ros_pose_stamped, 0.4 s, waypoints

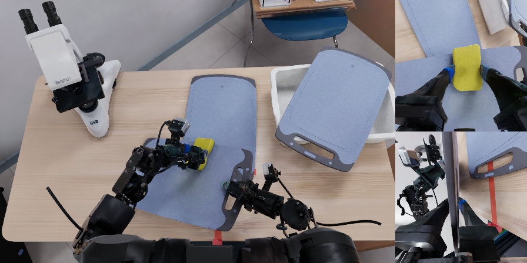R 211 -29 139, 46 79 -41, -16 -38 -91, 7. L 322 48 117, 36 -58 -73, -43 -80 42, 51. Camera -3 1 994, 40 5 -91, -1 -100 -6
right_pose: {position: {x: 0.2111, y: -0.0292, z: 0.1395}, orientation: {x: -0.817, y: 0.196, z: -0.157, w: 0.519}}
right_gripper: {position: 0.0071}
left_pose: {position: {x: 0.3220, y: 0.0482, z: 0.1168}, orientation: {x: 0.916, y: -0.161, z: 0.246, w: 0.273}}
left_gripper: {position: 0.0510}

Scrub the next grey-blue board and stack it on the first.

right_pose: {position: {x: 0.2132, y: -0.0295, z: 0.1409}, orientation: {x: -0.817, y: 0.194, z: -0.160, w: 0.520}}
right_gripper: {position: 0.0000}
left_pose: {position: {x: 0.3378, y: 0.1126, z: 0.0816}, orientation: {x: 0.937, y: -0.100, z: 0.228, w: 0.245}}
left_gripper: {position: 0.0100}
